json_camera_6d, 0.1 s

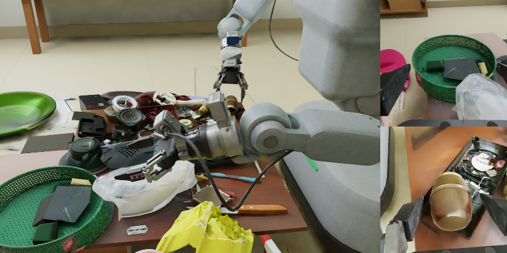R 140 -82 1300, -5 95 -32, -100 -3 6, 75. L -140 72 754, -95 23 20, 5 -51 86, 101. Camera 613, 0 -87 -49
{"right": {"position": [0.140, -0.082, 1.300], "rotation": [-0.043, -0.323, -0.945, -0.998, -0.035, 0.057], "gripper": 0.075}, "left": {"position": [-0.140, 0.072, 0.754], "rotation": [-0.301, -0.829, -0.471, 0.055, -0.508, 0.859], "gripper": 0.101}}

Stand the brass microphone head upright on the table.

{"right": {"position": [0.141, -0.074, 1.300], "rotation": [-0.046, -0.323, -0.945, -0.998, -0.034, 0.061], "gripper": 0.074}, "left": {"position": [-0.140, 0.072, 0.754], "rotation": [-0.301, -0.829, -0.471, 0.055, -0.508, 0.859], "gripper": 0.101}}
